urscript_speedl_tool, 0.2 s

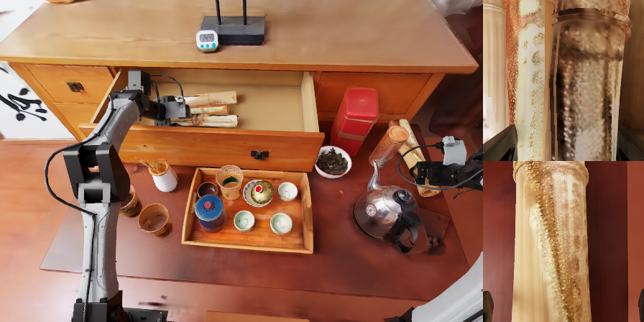R 558 673 406, 3 79 61, 100 -1 -3, 96. L -244 648 632, 41 77 49, 8 50 -86, 65. Camera 698, -2 83 56, 100 3 0

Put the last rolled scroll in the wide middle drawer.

speedl(in_tool([0.002, -0.002, 0.026, 0.00, 0.00, 0.00]), a=5) # right
rq_move(3) # right
speedl(in_tool([-0.002, 0.000, 0.003, 0.00, 0.00, 0.00]), a=5) # left
rq_move(84) # left
